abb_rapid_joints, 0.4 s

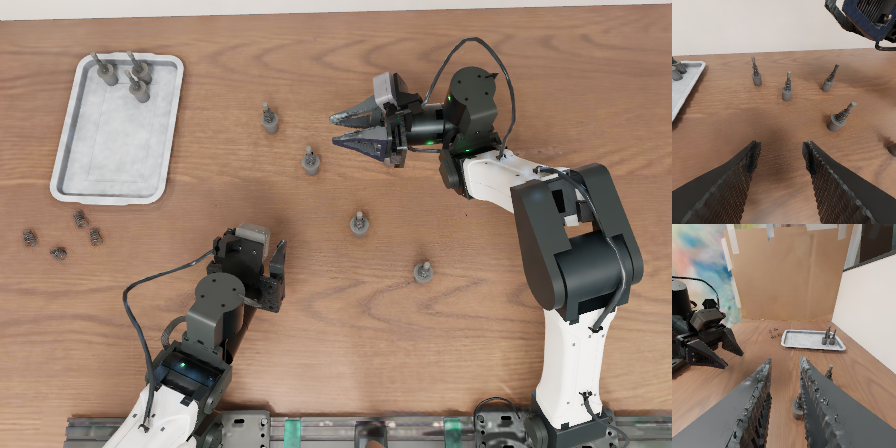R joints 17 125 70 57 -77 2, 409 38 188, -5 100 0, 100 5 1, 31. L joints -25 49 7 15 -7 -7, 266 152 105, 85 -26 -45, -27 -96 4, 40. Camera 24 24 895, 33 3 -94, -1 -100 -3
T_ROB_R: MoveAbsJ [16.6,125.3,70.4,57.1,-77.0,1.9], vmax, fine, tool0;
T_ROB_R: g_MoveTo 30.7;
T_ROB_L: MoveAbsJ [-24.9,49.3,7.2,15.0,-6.5,-6.8], vmax, fine, tool0;
T_ROB_L: g_MoveTo 40.0;

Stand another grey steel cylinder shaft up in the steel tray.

T_ROB_R: g_MoveTo 30.8;
T_ROB_L: MoveAbsJ [-51.4,80.9,10.5,43.0,-35.2,-18.4], vmax, fine, tool0;
T_ROB_L: g_MoveTo 45.4;
